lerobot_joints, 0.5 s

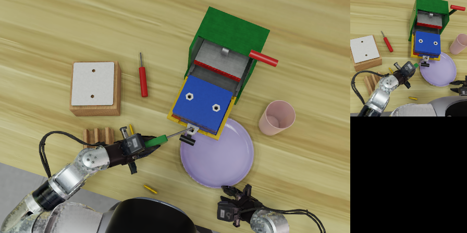R joints 20 -30 -5 -20 -31 -30 68, 161 -120 43, 27 60 -75, -83 -24 -50, 25. L joints 16 47 -10 -41 -26 30 -24, 218 83 106, 58 -67 -47, 76 65 2, 17. Camera 73 -18 978, 25 8 -97, 31 -95 0
{"right_j1.pos": 19.8, "right_j2.pos": -30.1, "right_j3.pos": -4.6, "right_j4.pos": -19.8, "right_j5.pos": -31.1, "right_j6.pos": -30.5, "right_j7.pos": 67.8, "right_grip.pos": 29, "left_j1.pos": 15.6, "left_j2.pos": 46.8, "left_j3.pos": -9.6, "left_j4.pos": -40.6, "left_j5.pos": -26.1, "left_j6.pos": 30.2, "left_j7.pos": -23.7, "left_grip.pos": 20}

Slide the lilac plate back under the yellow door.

{"right_j1.pos": 17.6, "right_j2.pos": -27.5, "right_j3.pos": -1.8, "right_j4.pos": -16.8, "right_j5.pos": -35.4, "right_j6.pos": -30.6, "right_j7.pos": 65.8, "right_grip.pos": 28, "left_j1.pos": 13.0, "left_j2.pos": 47.0, "left_j3.pos": -8.9, "left_j4.pos": -40.8, "left_j5.pos": -28.7, "left_j6.pos": 33.7, "left_j7.pos": -24.7, "left_grip.pos": 0}
